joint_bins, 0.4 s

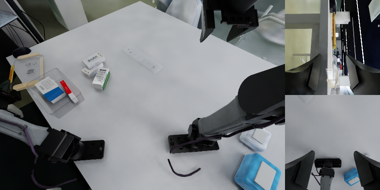R joints -11 85 110 -88 -4 -9, 271 -273 319, 46 -1 -89, -2 -100 0, 87. L joints 67 154 74 81 51 -90, 343 639 14, 96 28 0, 0 -1 100, 54. Camera -83 -2 552, 52 -6 -85, -7 -100 3

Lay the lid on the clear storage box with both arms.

128 128 128 128 128 128 255 128 126 126 125 127 131 160
